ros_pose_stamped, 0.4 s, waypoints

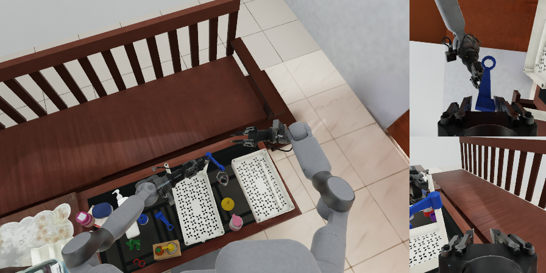R 649 -82 251, 16 89 -42, 99 -17 0, 29. L 541 38 270, 48 -88 1, -10 -7 -99, 39. Camera 65 52 1461, 44 -1 -90, -3 -100 -1
right_pose: {position: {x: 0.6492, y: -0.0820, z: 0.2510}, orientation: {x: -0.644, y: -0.543, z: -0.413, w: 0.346}}
right_gripper: {position: 0.0294}
left_pose: {position: {x: 0.5413, y: 0.0379, z: 0.2703}, orientation: {x: -0.216, y: 0.668, z: -0.699, w: 0.136}}
left_gripper: {position: 0.0392}

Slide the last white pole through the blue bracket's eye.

right_pose: {position: {x: 0.6491, y: -0.0820, z: 0.2509}, orientation: {x: -0.645, y: -0.543, z: -0.412, w: 0.346}}
right_gripper: {position: 0.0303}
left_pose: {position: {x: 0.5200, y: 0.0785, z: 0.2700}, orientation: {x: -0.216, y: 0.668, z: -0.699, w: 0.136}}
left_gripper: {position: 0.0396}
